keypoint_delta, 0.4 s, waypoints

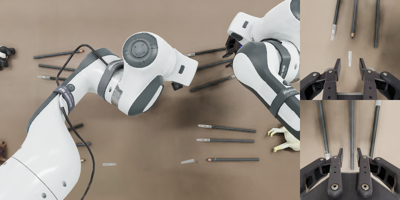R 266 848 235, -17 98 -4, -25 0 97, 31. L 87 810 193, 29 95 11, 35 0 -94, 40. Camera 883, 1 99 12, 100 -1 0

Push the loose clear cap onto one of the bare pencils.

R495526502501501496499501505 L496561498501500496498500504
